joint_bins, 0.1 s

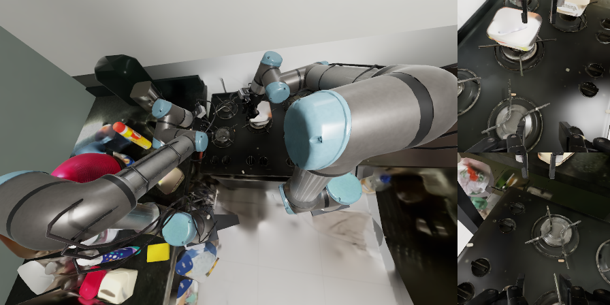R joints 87 -81 118 -122 -63 80, 469 -76 217, -5 45 -89, 99 11 0, 45. L joints 62 -85 128 -148 -111 -126, 447 116 218, 4 -43 -90, -99 -11 0, 44. Camera -28 -22 954, 40 10 -91, -23 -95 -20

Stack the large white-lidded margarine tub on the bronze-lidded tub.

119 131 129 125 128 126 139 124 140 116 129 127 131 143
